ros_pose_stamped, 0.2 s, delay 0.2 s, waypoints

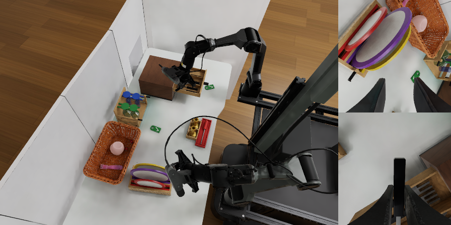R 360 -149 169, 6 19 -98, 83 -56 -5, 11. L 261 316 263, 65 -15 -74, 57 -55 61, 30. Camera 206 568 1107, 15 -50 -85, -96 -29 0
right_pose: {position: {x: 0.3604, y: -0.1489, z: 0.1691}, orientation: {x: -0.879, y: -0.466, z: -0.072, w: 0.070}}
right_gripper: {position: 0.0107}
left_pose: {position: {x: 0.2608, y: 0.3161, z: 0.2627}, orientation: {x: 0.834, y: 0.419, z: 0.277, w: 0.227}}
left_gripper: {position: 0.0300}

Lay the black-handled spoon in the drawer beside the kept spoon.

right_pose: {position: {x: 0.3602, y: -0.1900, z: 0.1781}, orientation: {x: -0.915, y: -0.392, z: -0.071, w: 0.055}}
right_gripper: {position: 0.0000}
left_pose: {position: {x: 0.2608, y: 0.3159, z: 0.2628}, orientation: {x: 0.836, y: 0.418, z: 0.276, w: 0.224}}
left_gripper: {position: 0.0303}
